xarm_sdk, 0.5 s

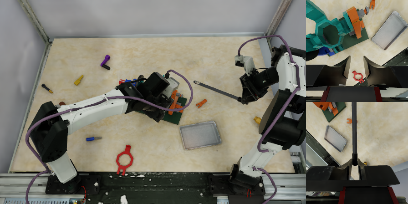R 296 -351 135, 11 51 -85, 69 -66 -30, 18. L 252 -19 115, 35 -39 -85, -69 -72 4, 43. Camera -167 -35 953, 49 4 -87, 1 -100 -4
right.set_servo_cartesian([296.2, -351.3, 135.1, -160.4, -25.0, 37.9])
right.set_gripper_position(176)
left.set_servo_cartesian([251.8, -19.3, 114.6, 177.1, -31.5, -42.4])
left.set_gripper_position(429)

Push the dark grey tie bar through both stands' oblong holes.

right.set_servo_cartesian([220.6, -317.1, 58.6, -125.5, -29.8, 35.2])
right.set_gripper_position(0)
left.set_servo_cartesian([244.7, -27.4, 98.3, 176.0, -32.0, -44.3])
left.set_gripper_position(432)
